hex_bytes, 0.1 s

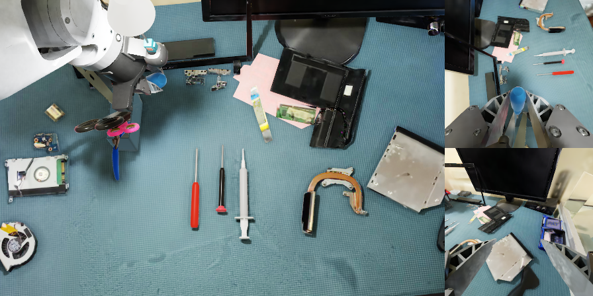R 398 803 189, -30 59 75, 93 2 36, 78. L -106 788 309, 38 92 5, -7 8 -99, 25. Camera 958, 0 97 25, 100 0 0

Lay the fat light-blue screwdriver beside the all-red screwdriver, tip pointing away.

8008008008008008000008877FC7A1800800800FFF
